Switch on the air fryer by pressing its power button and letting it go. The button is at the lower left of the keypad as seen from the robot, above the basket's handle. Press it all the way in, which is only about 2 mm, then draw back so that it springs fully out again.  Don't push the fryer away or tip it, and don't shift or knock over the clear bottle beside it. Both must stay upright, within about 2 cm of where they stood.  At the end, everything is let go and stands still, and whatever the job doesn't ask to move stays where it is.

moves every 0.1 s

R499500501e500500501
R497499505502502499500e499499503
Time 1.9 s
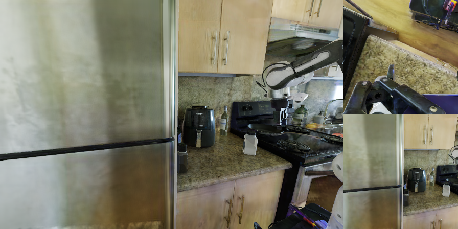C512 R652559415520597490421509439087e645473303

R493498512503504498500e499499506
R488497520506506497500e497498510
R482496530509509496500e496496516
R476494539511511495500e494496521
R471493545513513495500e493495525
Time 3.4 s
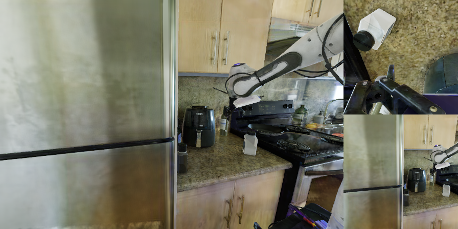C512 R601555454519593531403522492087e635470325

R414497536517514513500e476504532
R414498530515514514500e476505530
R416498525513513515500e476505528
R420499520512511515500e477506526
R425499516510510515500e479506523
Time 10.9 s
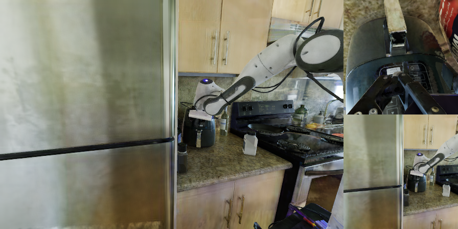C512 R542568473495585552403484518051e615479351

R512467458499503499536
R512482463498503499526
R510496468497502499517
R508504471497502498507
R507505473497502498500
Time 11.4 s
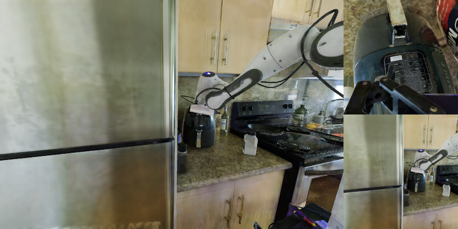C512 R544559469496585553403484519087e618476344

R506504474497502498500
R505501477
R505500482
R505500489
R503500496
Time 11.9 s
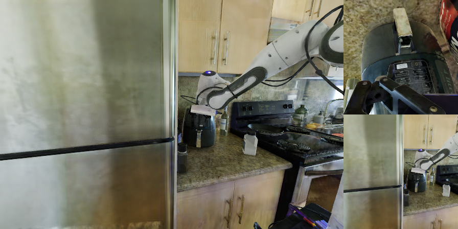C512 R545560462498586551403486520087e620474341

R502501500
R500501503
R499501504
R498501504
R498501504
R498501504
R498501504
R498501504
R497501504
R497500504
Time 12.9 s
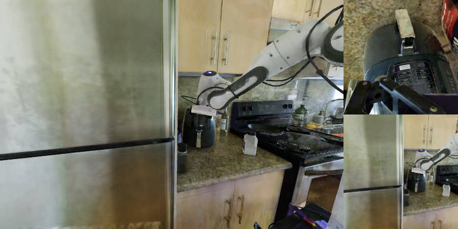C512 R546560462499586551403486521087e620474340

R497500503
R497499503
R498499502
R499499501
hold
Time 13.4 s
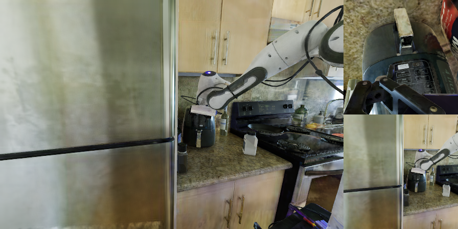C512 R545560462498586551403485521087e620474341

hold
hold
hold
hold
hold
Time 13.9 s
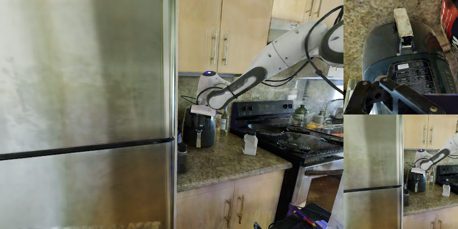C512 R545560462498586551403485521087e620474341

hold
hold
hold
hold
hold
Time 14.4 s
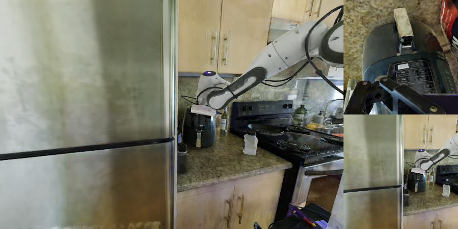C512 R545560462498586551403485521087e620474341

done
